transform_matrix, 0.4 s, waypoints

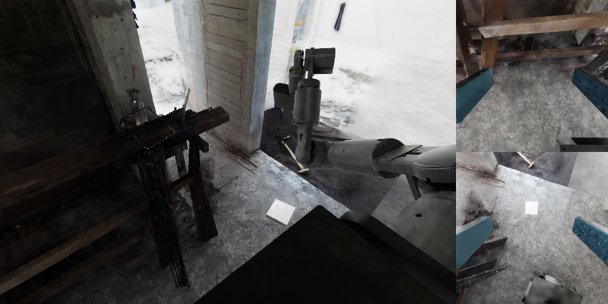R 511 -719 179, 18 -42 -89, -92 -39 0, 94. L 506 430 -125, 73 3 -68, 1 -100 -4, 94. Base. Head -36 40. Camera 46 -32 662, 62 -45 -64, -59 -81 0
right matrix: 0.346 -0.922 0.176 0.511 -0.821 -0.388 -0.419 -0.719 0.455 0.001 -0.891 0.179; gripper: 0.094
left matrix: 0.686 0.008 0.728 0.506 -0.024 -0.999 0.034 0.430 0.728 -0.041 -0.685 -0.125; gripper: 0.094
base: 0.000 0.000 0.000
head: -0.627 0.697

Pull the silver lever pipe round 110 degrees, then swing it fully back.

right matrix: 0.346 -0.921 0.177 0.511 -0.821 -0.388 -0.419 -0.719 0.455 0.000 -0.891 0.179
left matrix: 0.686 0.009 0.727 0.506 -0.023 -0.999 0.034 0.430 0.727 -0.040 -0.685 -0.126
base: 0.011 -0.017 0.034
